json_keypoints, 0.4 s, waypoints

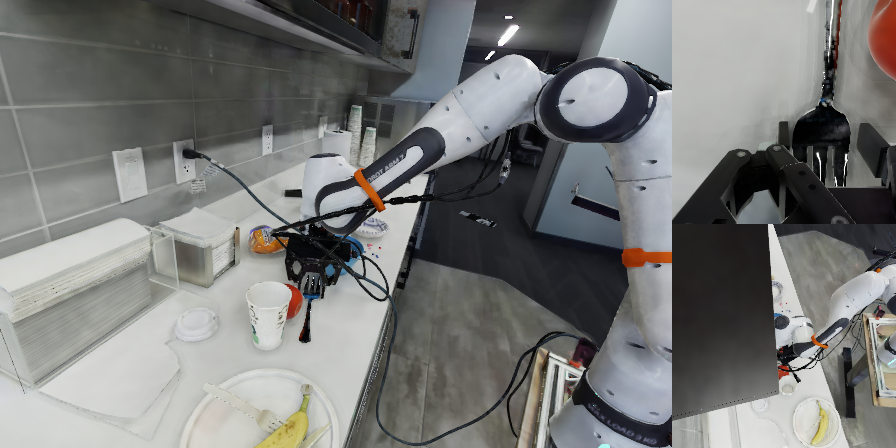R 610 101 9, -3 4 -100, 81 58 0, 55. Camera 198 637 500, 51 -76 -40, -80 -60 11
{"arm": {"points": [614.0, 96.1, 129.2, 579.4, 79.2, 9.4, 640.5, 123.3, 9.3]}}

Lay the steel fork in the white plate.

{"arm": {"points": [611.2, 94.4, 133.0, 598.0, 93.7, 13.3, 615.7, 106.4, 13.2]}}
